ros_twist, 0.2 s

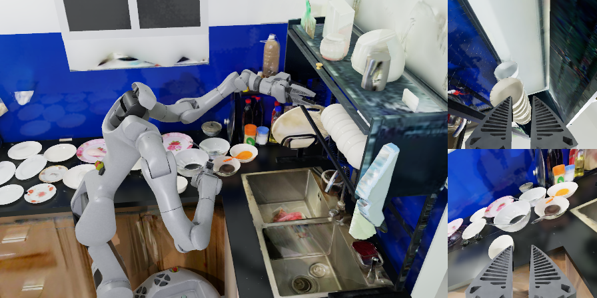R 280 179 163, 15 80 -58, 85 -40 -34, 35. L 723 -37 631, 55 -83 0, -25 -17 95, 40. Camera -217 -1385 1468, 31 77 -56, 93 -37 0

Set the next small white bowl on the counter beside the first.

right_twist: {linear: {x: 0.051, y: -0.181, z: 0.130}, angular: {x: 0.37, y: -0.12, z: -0.15}}
right_gripper: {position: 0.036}
left_twist: {linear: {x: 0.000, y: 0.000, z: 0.000}, angular: {x: 0.00, y: 0.00, z: 0.00}}
left_gripper: {position: 0.042}
